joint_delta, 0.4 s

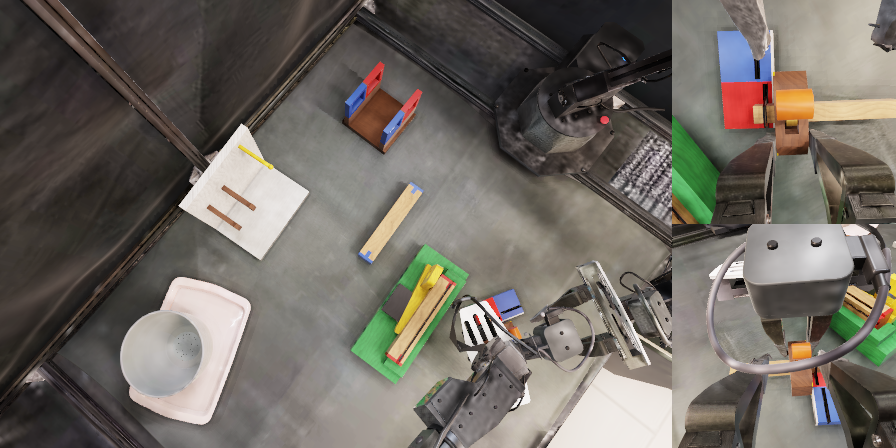R joints 60 15 38 -78 70 144, -172 -129 102, 44 81 -38, 87 -49 -4, 35. L joints -12 35 -11 -5 48 19, -131 -74 30, -15 -27 -95, -87 49 0, 24. Camera 97 35 766, 12 -14 -98, -77 -64 0

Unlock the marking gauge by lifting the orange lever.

R587509493581544493501 L480500505505488481476
